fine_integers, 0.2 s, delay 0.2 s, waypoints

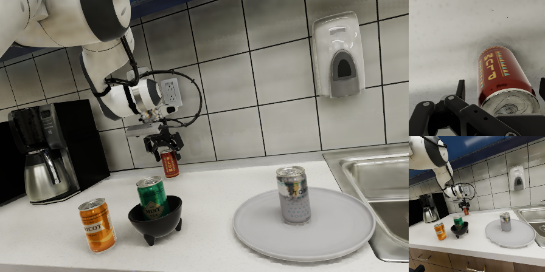R 759 195 66, 17 -2 -99, 10 100 0, 88. Camera -40 -265 293, 92 35 -17, 32 -93 -19
75912,19506,6576,1435,29672,-171,8760

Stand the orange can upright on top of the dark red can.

72692,19335,12835,1450,29644,-164,8755
